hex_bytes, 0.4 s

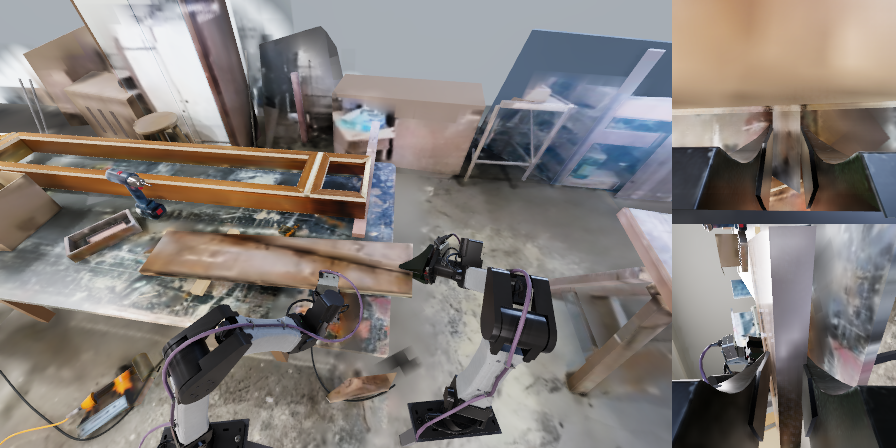R 197 734 467, -81 30 50, 31 95 -7, 25. L -38 824 396, 20 54 82, 98 -5 -20, 23. Camera 852, -2 74 67, 100 3 0

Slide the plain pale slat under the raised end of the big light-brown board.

800800800800800800FFF7F87FC8007FE7FE808FFF
